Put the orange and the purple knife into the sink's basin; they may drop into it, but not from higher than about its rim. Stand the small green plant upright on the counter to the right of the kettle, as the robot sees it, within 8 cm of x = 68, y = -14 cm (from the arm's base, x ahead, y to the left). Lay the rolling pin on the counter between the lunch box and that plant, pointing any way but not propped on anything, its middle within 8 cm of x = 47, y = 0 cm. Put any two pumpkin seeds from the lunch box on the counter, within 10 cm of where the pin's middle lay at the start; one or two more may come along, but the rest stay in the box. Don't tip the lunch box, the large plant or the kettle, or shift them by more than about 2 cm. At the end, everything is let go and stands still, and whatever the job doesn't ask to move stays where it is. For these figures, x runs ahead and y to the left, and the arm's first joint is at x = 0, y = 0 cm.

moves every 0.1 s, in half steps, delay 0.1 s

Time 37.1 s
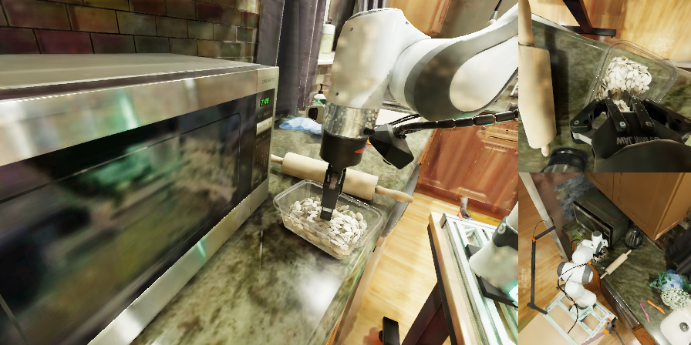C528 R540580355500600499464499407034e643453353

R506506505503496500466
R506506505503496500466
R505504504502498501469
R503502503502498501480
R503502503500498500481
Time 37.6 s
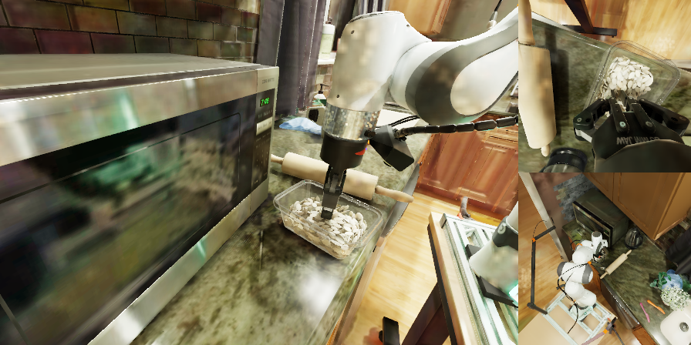C528 R541580355499600500465500406019e643453353

R504502501500500500482
R504500501500500500482
R504500501
R504500501
R504500501
R504500501
R504472501
R504444501
R504424501
R502408501
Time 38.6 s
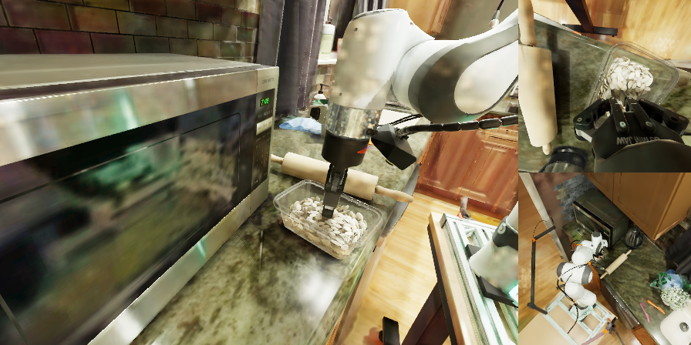C528 R542577356499600501465500406018e645453353

R497424500
R494446498
R493468496
R493482496
R491488495
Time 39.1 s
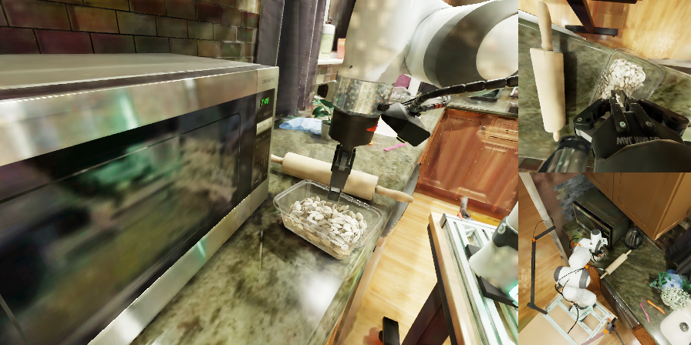C528 R542569356498600502464501407018e651452352

R491492495
R494496495
R495502493
R497504495
R498506496
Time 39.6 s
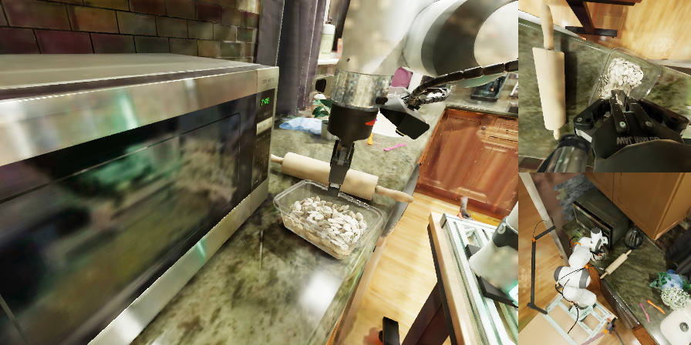C528 R541567356499600501465500406018e651452352

R498504499
hold
hold
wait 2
R512490523
R525482548
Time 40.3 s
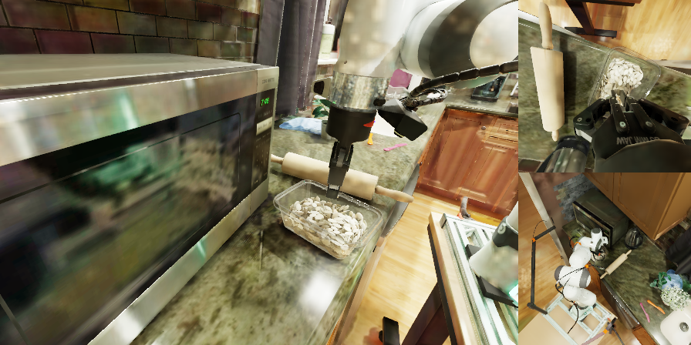C528 R541568356499600500465500406018e651452352

R547478590503504503490
R567474622505510504490
R586480649508518509490
R598490660511524512490
R604496662515528513490
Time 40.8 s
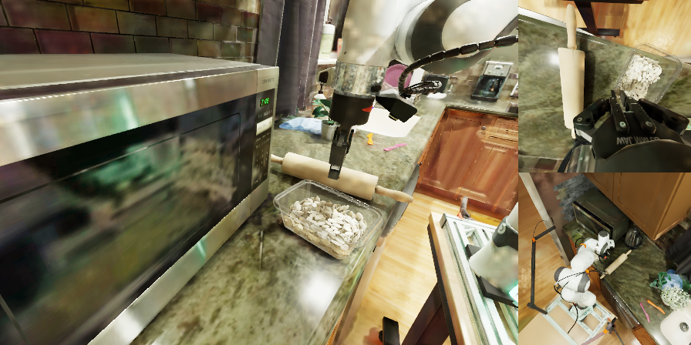C528 R549565377498600500457499410018e657452353

R601502659515528516490
R598508657515528516490
R595512657515528516490
R592526654517528514490
R589538652517528514490
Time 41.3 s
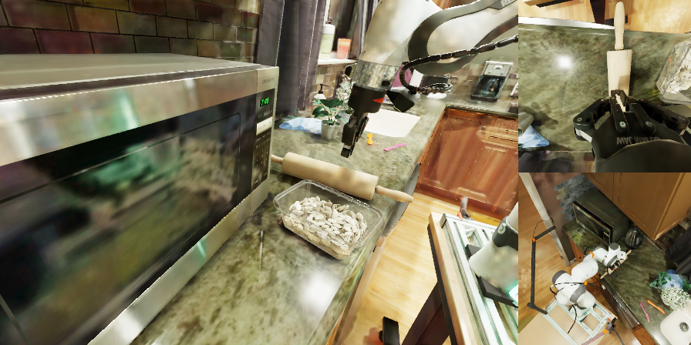C528 R565566408491599507440500420018e666453352

R586554646517528514490
R581566642517526514490
R572572632514524512490
R564572620513522509490
R546566591510516506490
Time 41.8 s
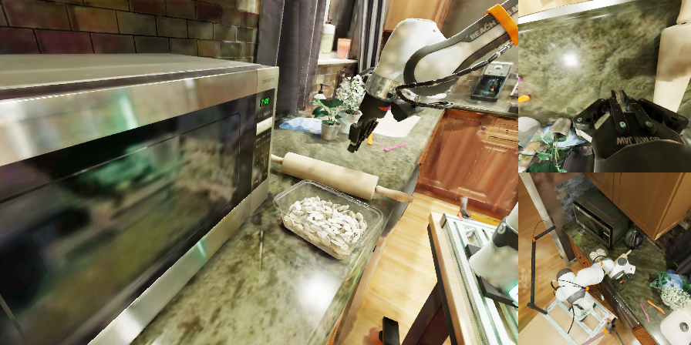C528 R579575435484597516426499433018e663453355

R531562566509512505490
R517558538507506504490
R507554519506502502490
R503538508
R502524501
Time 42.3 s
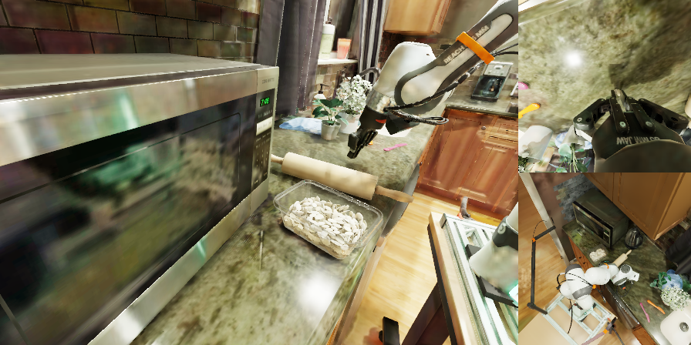C528 R584586444484597520422500438018e655452362

R500510497503498503527
R500502497503498503527
R498500496503498503527
R498500496503498503518
R500500494503498503509
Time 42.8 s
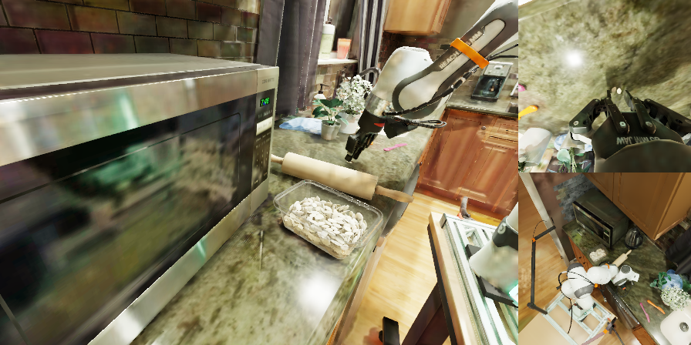C528 R583586444484597520422500437045e653453364

R502502494
R502502494
R503500497
hold
R500496500
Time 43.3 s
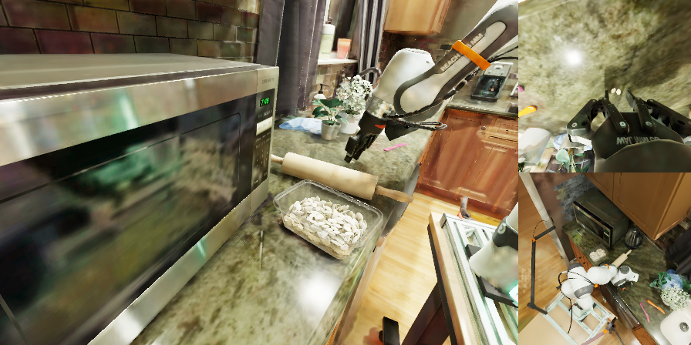C528 R583587444483596521422500437045e653453363

R500496500
R500496500
hold
hold
hold
